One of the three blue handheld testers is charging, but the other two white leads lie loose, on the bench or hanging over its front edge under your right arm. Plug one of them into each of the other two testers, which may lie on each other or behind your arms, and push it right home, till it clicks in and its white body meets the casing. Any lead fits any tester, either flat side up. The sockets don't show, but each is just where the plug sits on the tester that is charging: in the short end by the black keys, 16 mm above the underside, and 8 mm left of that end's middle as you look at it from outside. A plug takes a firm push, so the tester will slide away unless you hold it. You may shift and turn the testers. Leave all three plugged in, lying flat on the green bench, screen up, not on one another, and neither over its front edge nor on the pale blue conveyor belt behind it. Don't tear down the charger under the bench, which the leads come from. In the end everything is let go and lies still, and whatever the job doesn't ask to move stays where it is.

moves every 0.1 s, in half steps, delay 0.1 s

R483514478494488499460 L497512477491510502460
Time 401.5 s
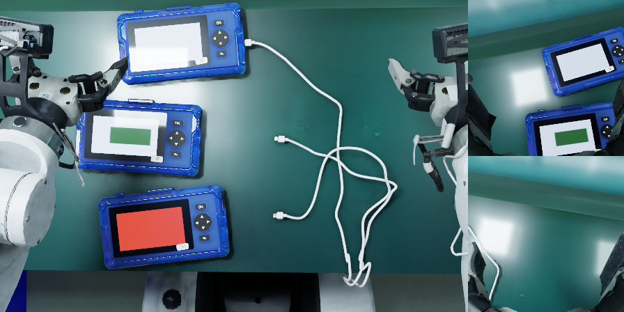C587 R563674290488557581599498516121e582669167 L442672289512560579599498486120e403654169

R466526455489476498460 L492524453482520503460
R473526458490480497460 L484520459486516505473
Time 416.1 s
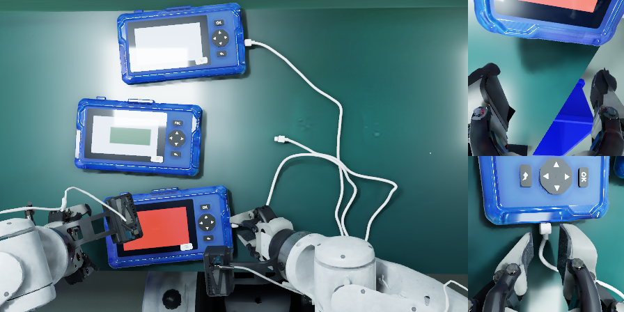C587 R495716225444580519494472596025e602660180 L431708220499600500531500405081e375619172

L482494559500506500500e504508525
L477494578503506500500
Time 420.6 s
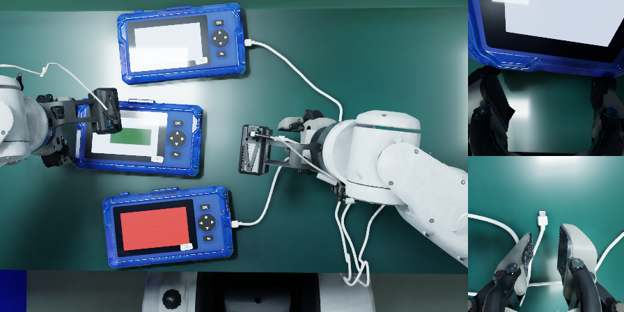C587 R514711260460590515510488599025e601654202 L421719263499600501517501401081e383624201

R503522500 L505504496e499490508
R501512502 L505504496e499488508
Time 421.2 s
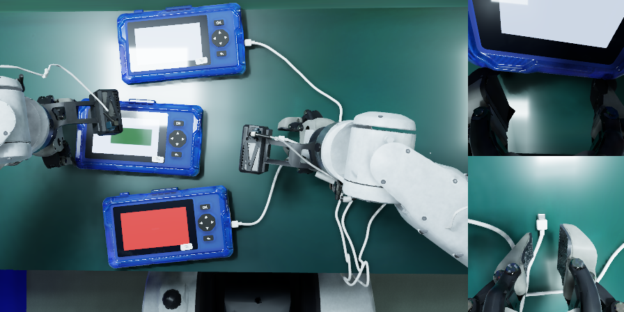C587 R515715261460591515510488599025e601654202 L421719262500600500517500401081e383623202

R498514497
R498508497
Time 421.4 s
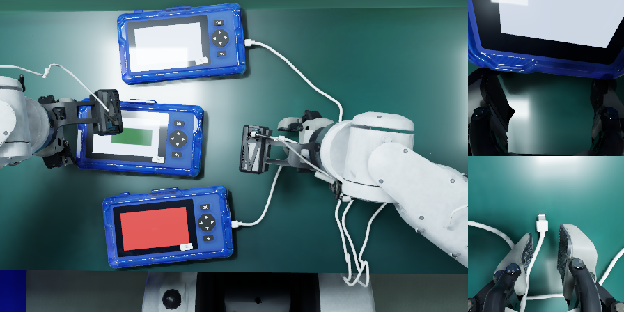C587 R515717261460591515510488599025e601655202 L421719262500600500517500401081e383623202

R498504497
R498502497
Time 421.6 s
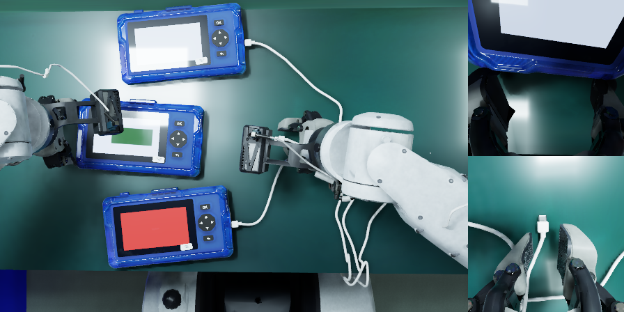C587 R515717261460591515510488599025e601655201 L421719262500600500517500401081e383623202

R498502497
R498502497
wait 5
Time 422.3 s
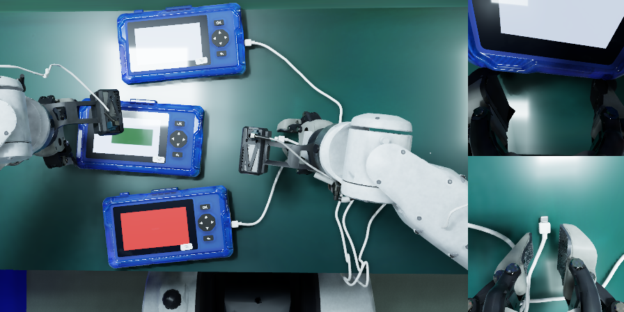C587 R515717261460591515510488599025e601655201 L421719262500600500517500401081e383623202

R497502500
R497502500500500500475
R500500500500500500475
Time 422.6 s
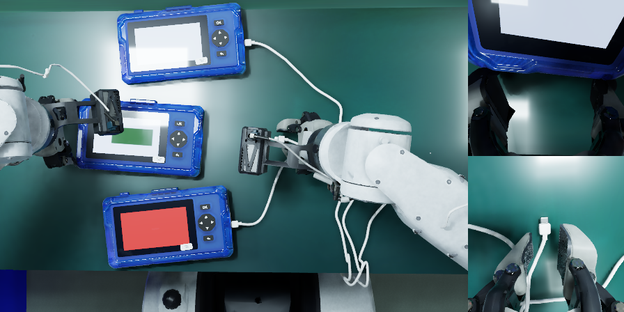C587 R514718260460591515510488599014e600655201 L421719262500600500517500401081e383623202

R500500500500500500486
R500500500500500500490
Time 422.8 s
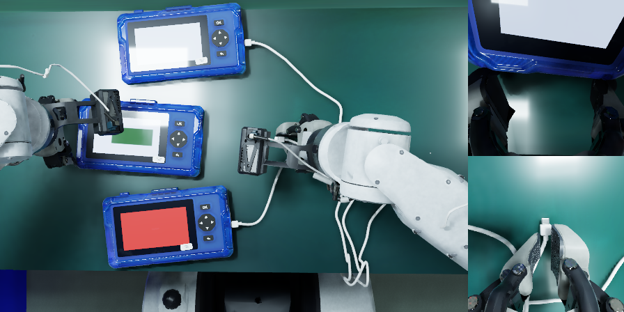C587 R514718260460591515510488599010e600655201 L421719262500600500517500401081e383623202

R500500500500500500490
R500500500500500500490
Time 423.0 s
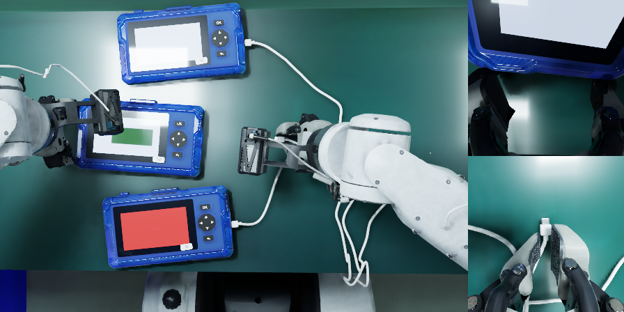C587 R514718260460591515510488599010e600655201 L421719262500600500517500401081e383622202

R500464500
R500430500
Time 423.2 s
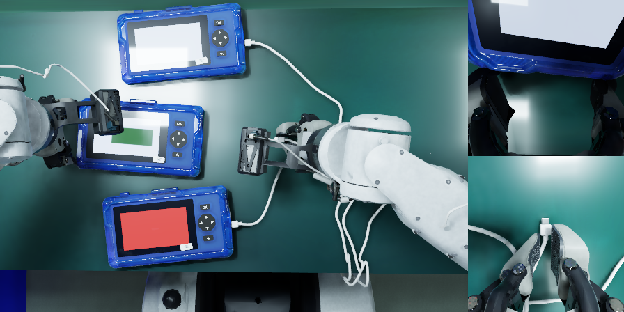C587 R514716259461591513509490599010e601655202 L421719262500600500517500401081e383622202

R500444510
R502480509
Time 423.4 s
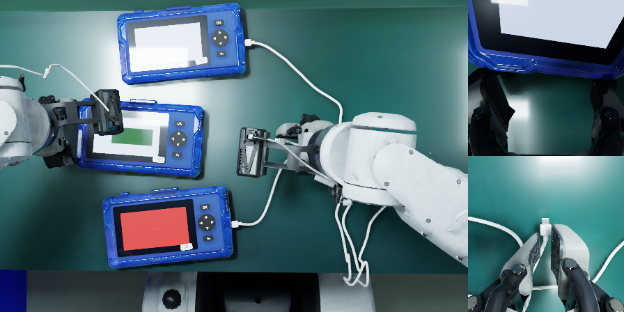C587 R514709260460590514509488599010e601654203 L421719262500600500517500401081e383622202

R504498502
hold
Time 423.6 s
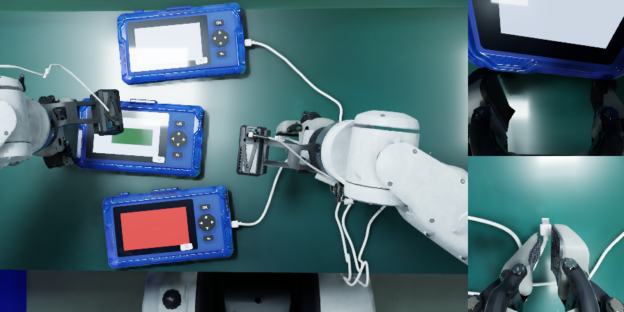C587 R514709260460591514509488599010e601654203 L421719262500600500517500401081e383622202

hold
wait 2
R475486497499498506490
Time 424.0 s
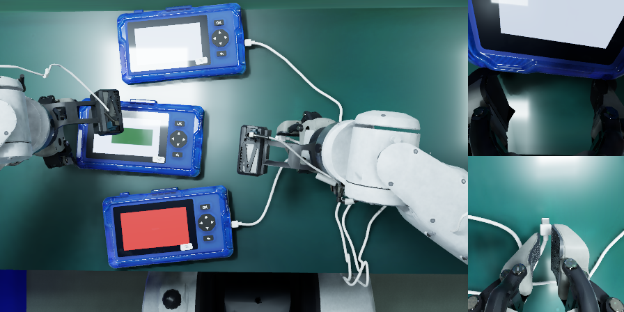C587 R514709260460591515510488599010e601654203 L421719262500600500517500401081e383622202

R446474491497496510490
R437470490497496510490
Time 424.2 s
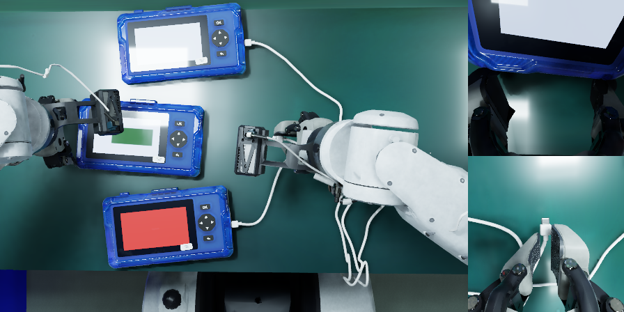C587 R510706260457589513509490599010e599654204 L421719262500600500517500401081e383622202

R436490488497496510490
R432508486496496508490
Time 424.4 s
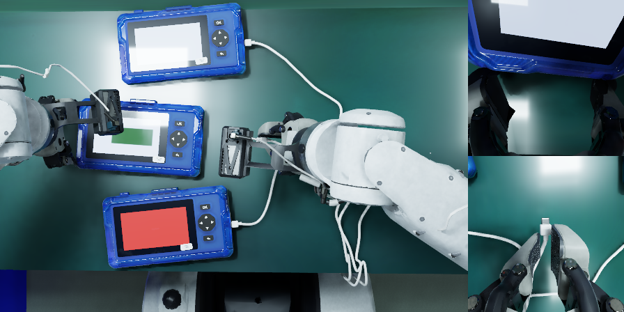C587 R503704259454588512508490599010e596656205 L421719262500600500517500401081e383622202

R433516485496496508490e463510518
R458508491498496507490e482500513
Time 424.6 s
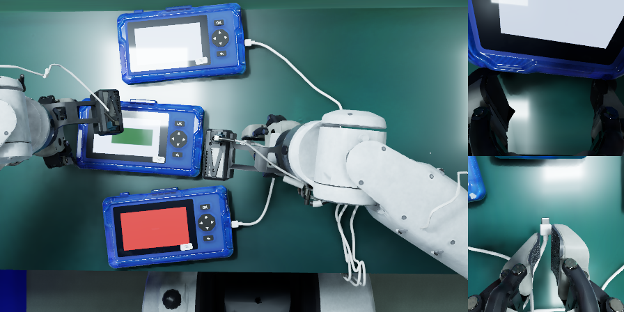C587 R496706257451587510507492599010e593657207 L421719262500600500517500401081e383622202

R472516496
R470522497
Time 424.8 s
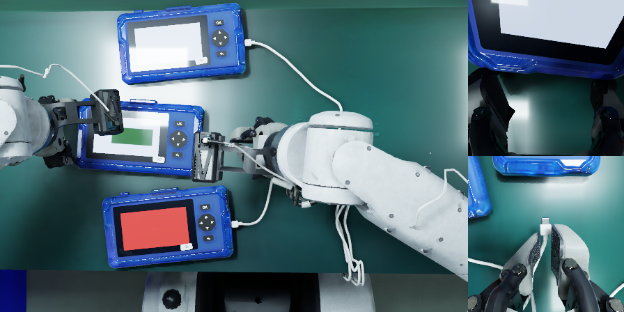C587 R494707258451586510507492599010e591657208 L421719262500600500517500401081e383622202

R467524493497498502490
R476518495
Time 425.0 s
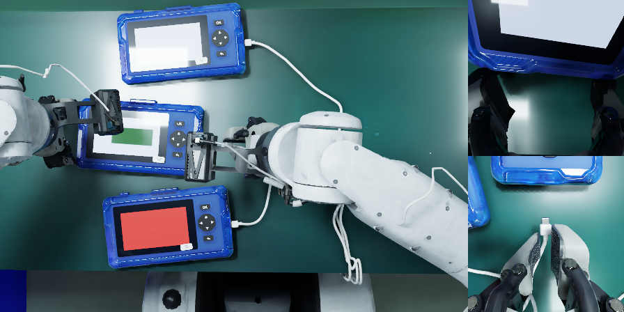C587 R491709257450586509507493600010e589658208 L421719262500600500517500401081e383622202

R485518497
R488518497
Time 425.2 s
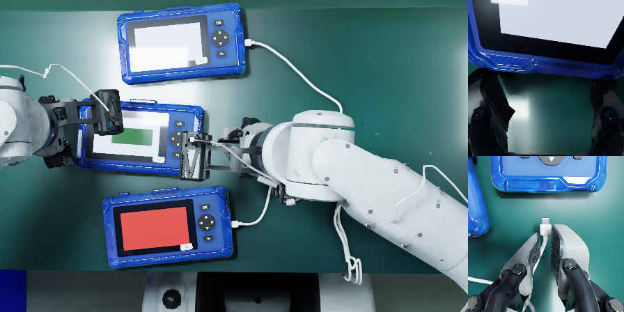C587 R490710257450586509507493600010e587658208 L421719262500600500517500401081e383622202

R488518494
R489514496
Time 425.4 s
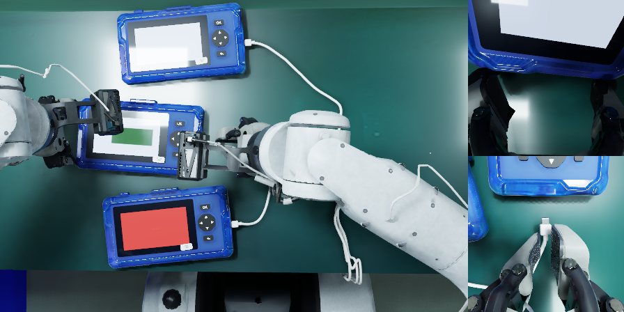C587 R489712257450586509507493600010e586658208 L421719262500600500517500401081e383622202

R489514496
R489514496
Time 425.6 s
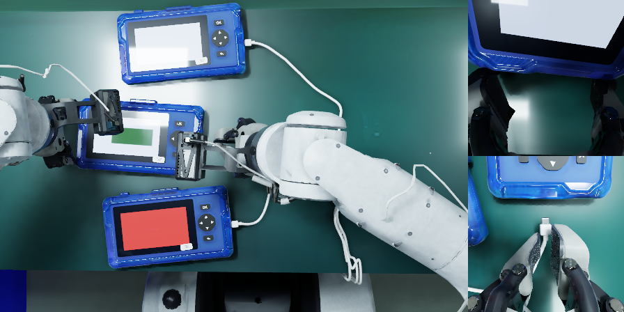C587 R488713257450586509507493600010e586659208 L421719262500600500517500401081e383622202

R489514496
R492510496
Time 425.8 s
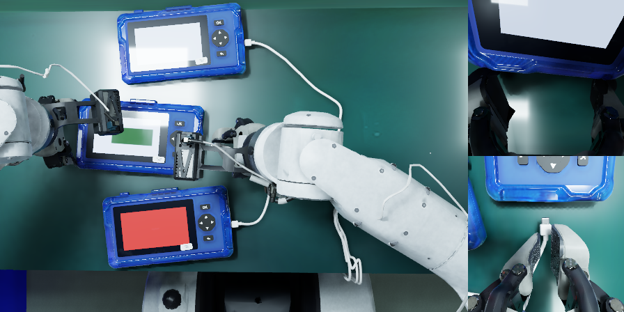C587 R487714257450586509507494600010e585659208 L421719262500600500517500401081e383622202

R496504495
R496502495
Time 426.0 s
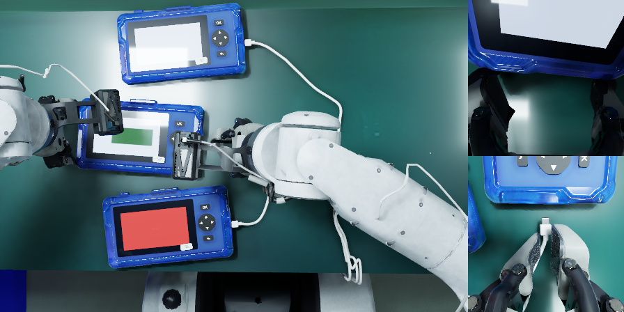C587 R487715257450586509507494600010e585659208 L421719262500600500517500401081e383622202

R498502497
R498502497
R498502497
R498502497
hold
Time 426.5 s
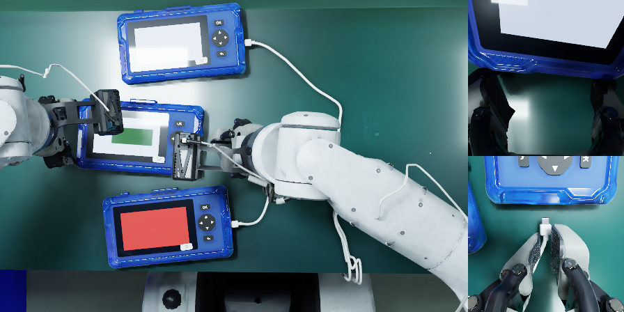C587 R487715257450586508506494600010e584659208 L421719262500600500517500401081e383622202

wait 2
R494504499500502500490
R490508497
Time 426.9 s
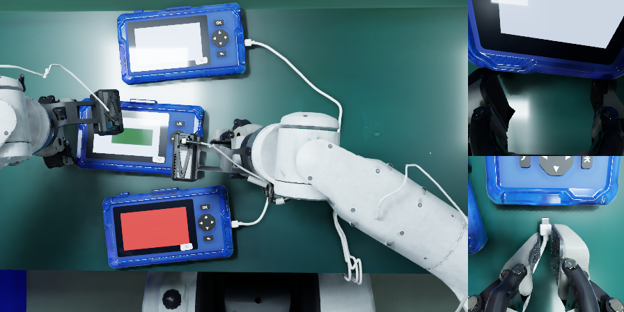C587 R486715257450586509507494600010e584659208 L421719262500600500517500401081e383622202

R489506498
R491502502
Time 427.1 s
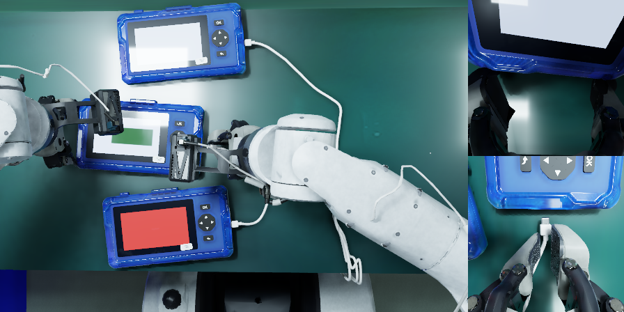C587 R485716256450586509507494600010e583660208 L421719262500600500517500401081e383622202

R492500503
R492498503
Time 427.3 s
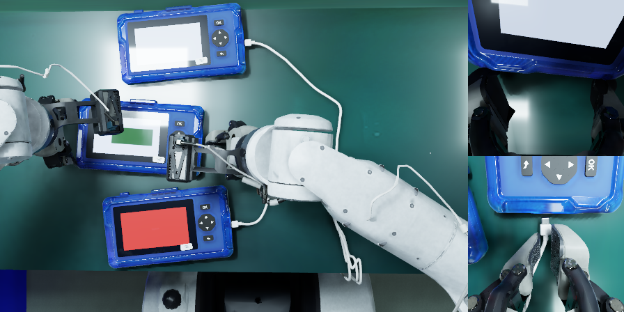C587 R485716257450586509507494600010e582660208 L421719262500600500517500401081e383622202

R491498502
R490496500
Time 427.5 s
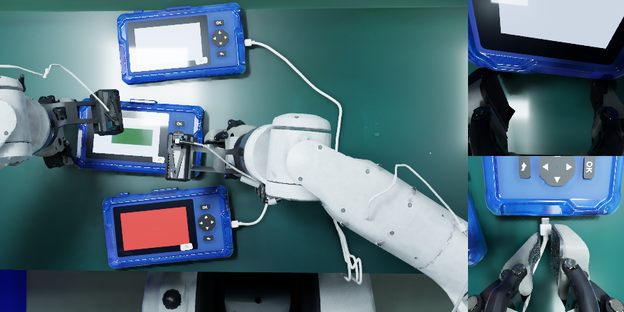C587 R484716257450586509507494600010e582660208 L421719262500600500517500401081e383622202

R491496502
R488494501
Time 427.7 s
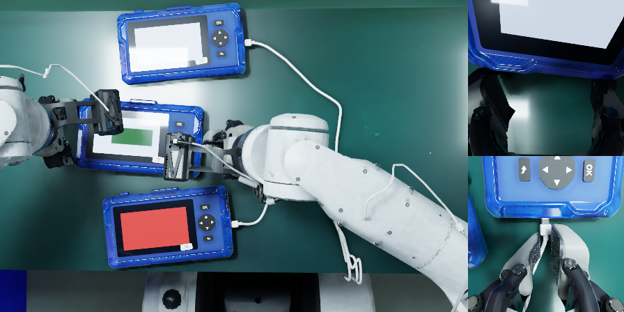C587 R484716257450586509507494600010e581660209 L421719262500600500517500401081e383622202

R487494502
R486494501
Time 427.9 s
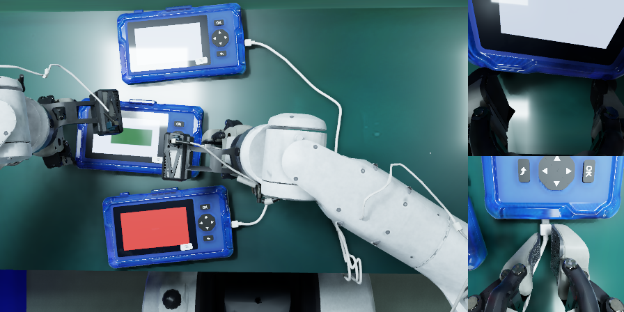C587 R483716257450586509507494600010e580660209 L421719262499600500517500401081e383622202

R490494500
R494494502
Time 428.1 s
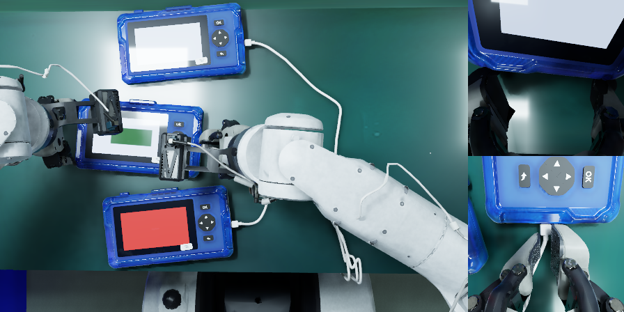C587 R482716257450586509507494600010e580660209 L421719262499600500517500401081e383622202

R496494501
R496494501
R496494501
R496494501
R496496501
R496496501
R496496501
R496496501
R497496500
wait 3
R500500500
R504502499
R507504500
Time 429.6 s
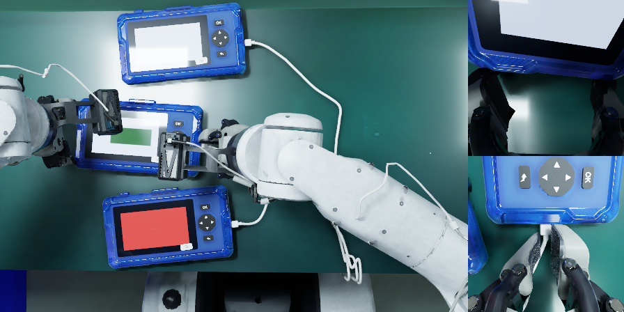C587 R482716257450586509507494600010e580660209 L421719262499600500517500401081e383622202

R509506498
R507504500
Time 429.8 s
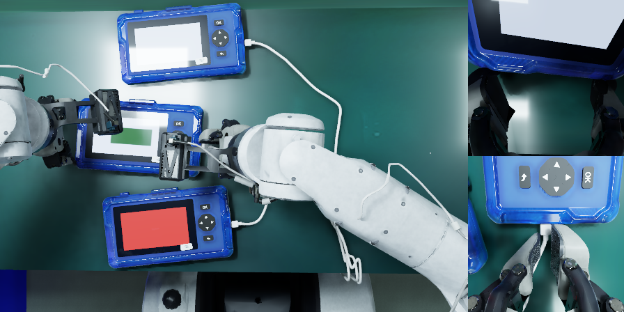C587 R482716257450586509507494600010e581660209 L421719262500600500517500401081e383622202

R507504500
R506504501
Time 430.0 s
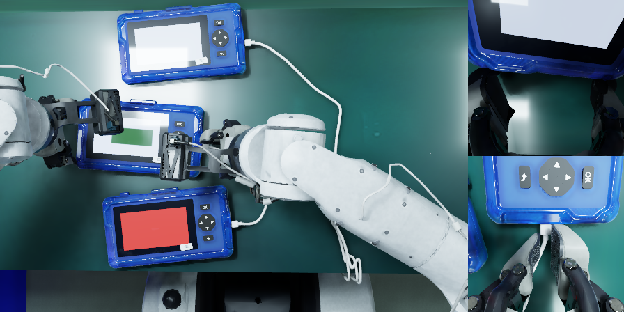C587 R483716257449586509507494600010e581660209 L421719262500600500517500401081e383623202

R504504499
R504504499
R506504501
R506504501
R506504501
R503502500
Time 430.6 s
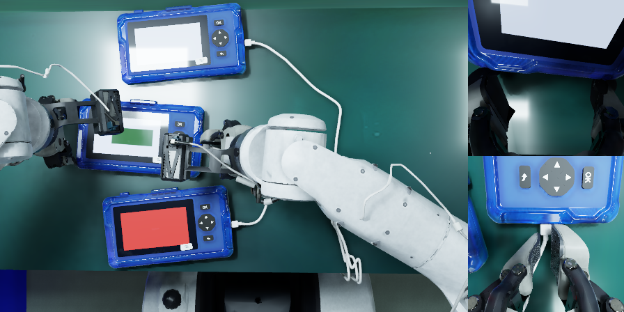C587 R483716257449586509507494600010e581660209 L421719262500600500517500401081e383622202

R503502500
R503502500
R503502500
R503502500
R503502500
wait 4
R503502500500502500516 L488470501
R503502500500502500516 L481442502
R500500500500500500513 L473428511
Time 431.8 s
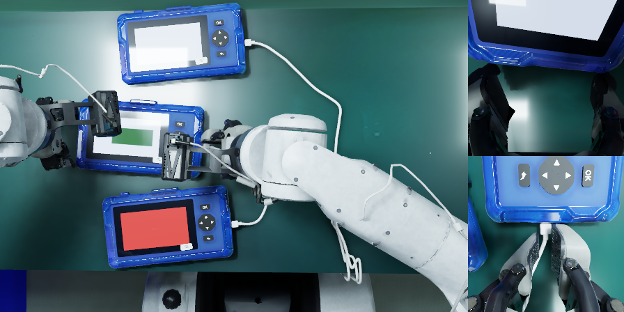C587 R484717257450586509507494600024e581660208 L419712262500600499517499401081e381619200

R496496501 L483456508
R496496501 L488454507
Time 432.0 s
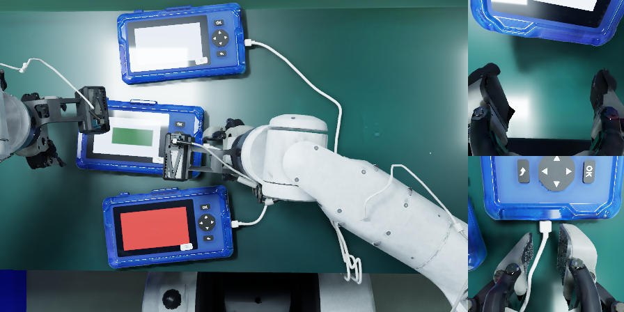C587 R483717257450586509507494600025e581660208 L418709262500600500517500401081e380617200

R497498500 L491438502
L486424508
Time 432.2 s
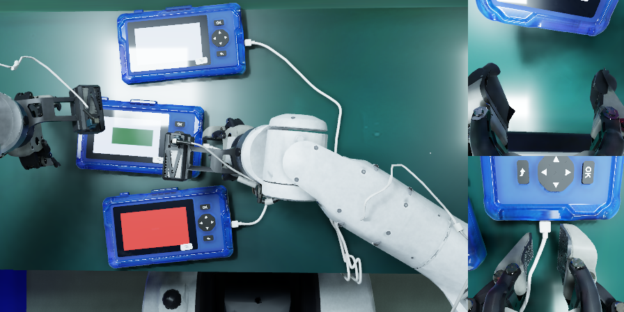C587 R483717257450586509507494600025e581660209 L417703262500600499517499401081e379614199

L490450507
R507476500 L495480506
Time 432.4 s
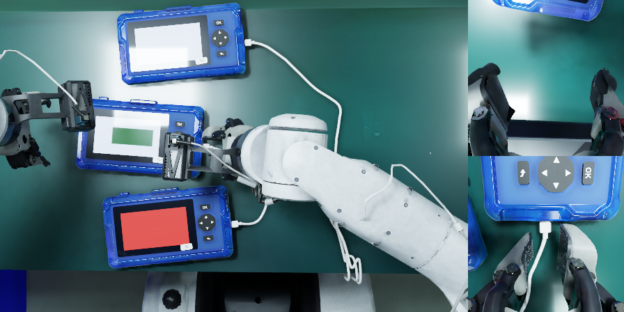C587 R483716257450586509507494600025e582660209 L417697262500600500517500401081e378612198

R516454498 L498496501
R525438503 Le498484504
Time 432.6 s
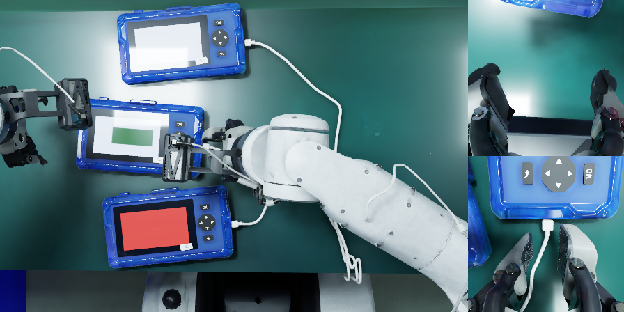C587 R485710256450586508507495600025e584659209 L417697262500600500517500401081e377611198

R525440503 Le498482507
R520450503 L496498501
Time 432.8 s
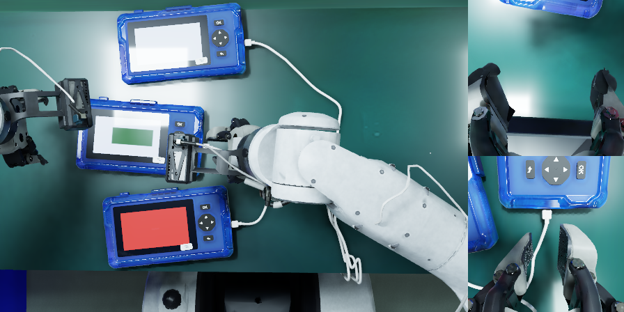C587 R487706256450586508507494600025e585658209 L416697263500600500516500401081e377610199

R511458502502502499534
R507464502502502499534
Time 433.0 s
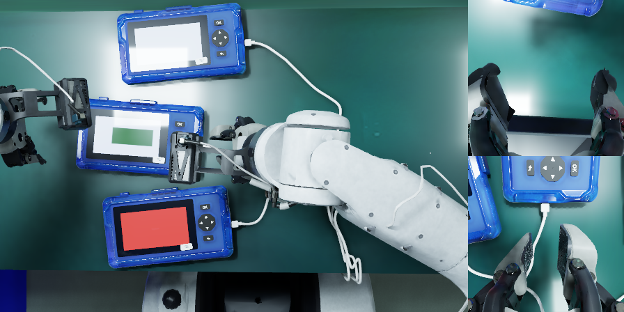C587 R488702256450586509507494600037e586658210 L416697263500600500516500401081e377610199

R505470504501500502522e515482519
R507476502500500500505e519478521
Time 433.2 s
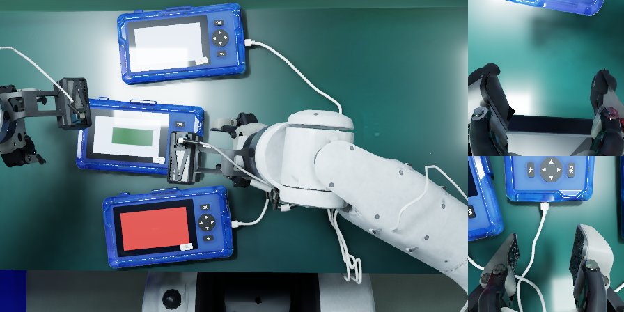C587 R488698256449586509508494600058e587656211 L416696263500600500517500401081e377610199

R507482502
R503486500
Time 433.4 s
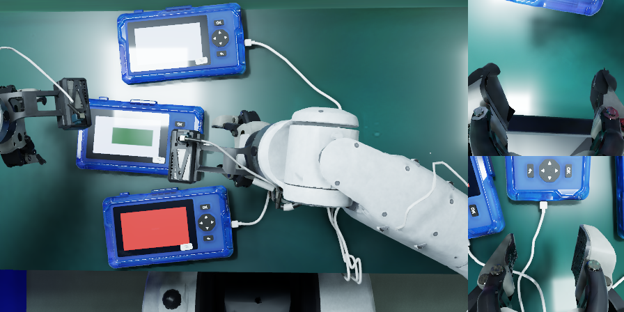C587 R489696257449586509507494600059e588655213 L416696263500600500517500401081e377609199

R504488499
R504488499e515480516 Le499486506
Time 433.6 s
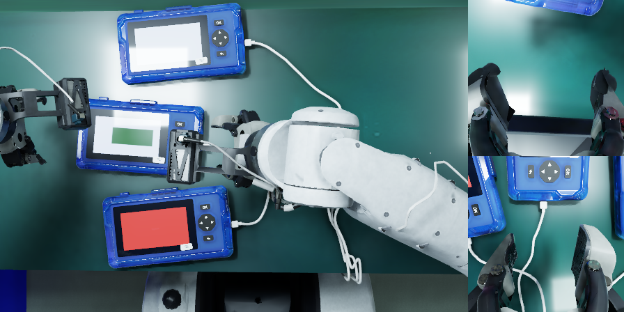C587 R489695256450586509507494600059e589654214 L416697263500600500517500401081e377609199

R504486502e517476519 Le499486506
R504490502
